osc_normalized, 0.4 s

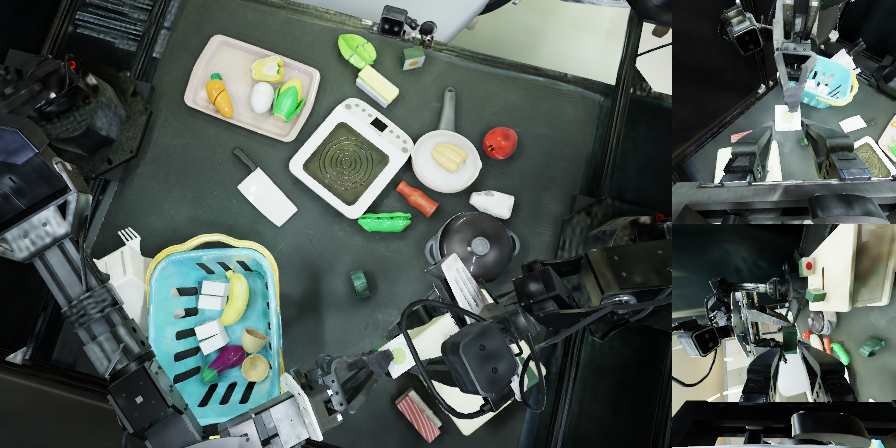R 230 96 242, -57 77 -29, 14 -25 -96, 20. L 215 120 238, 53 -61 -59, -72 -69 7, 36. Camera 163 30 750, -13 -4 -99, -26 96 -1

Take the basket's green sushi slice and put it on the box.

[0.000, 0.000, 0.000, 0.000, 0.000, 0.000, 0.62, -0.001, 0.000, 0.002, 0.000, 0.000, 0.000, 0.19]
